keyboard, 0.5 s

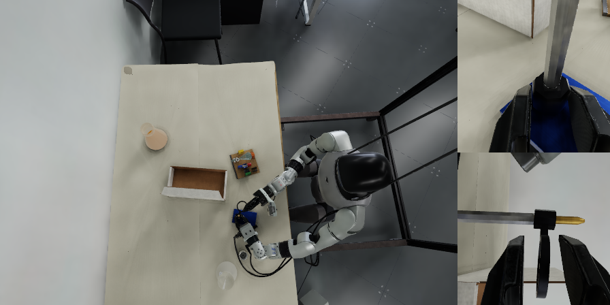R 65 1022 29, -80 2 -60, -1 -100 -3, 24. L 41 1123 -1, -46 36 81, 87 -1 50, 25. Camera 1143, 0 97 25, 100 0 0

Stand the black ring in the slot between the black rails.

R> x24 L> x17
